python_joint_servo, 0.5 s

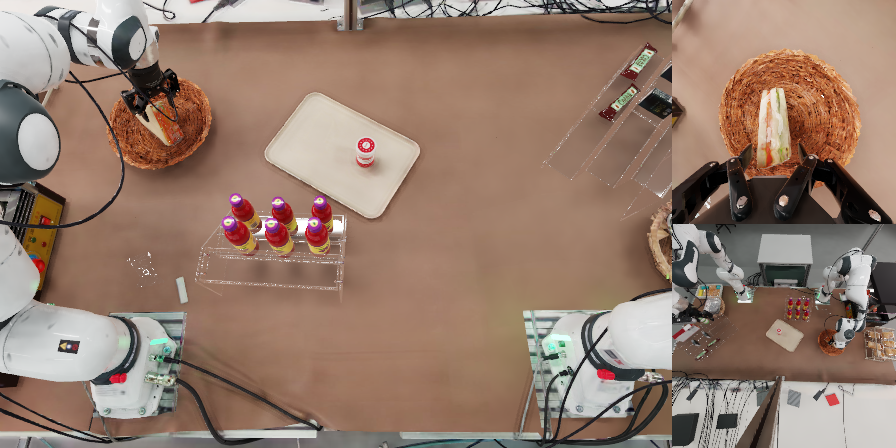R joints -8 29 6 -104 6 123 -53, 601 3 107, -16 15 -97, 70 -68 -22, 75. Camera -34 -499 1008, 33 3 -94, 0 -100 -3
arm.servo_j([-0.140, 0.508, 0.102, -1.816, 0.100, 2.139, -0.922])
arm.gripper.move(0.075)

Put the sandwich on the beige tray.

arm.servo_j([-0.142, 0.521, 0.105, -1.827, 0.110, 2.162, -0.921])
arm.gripper.move(0.072)
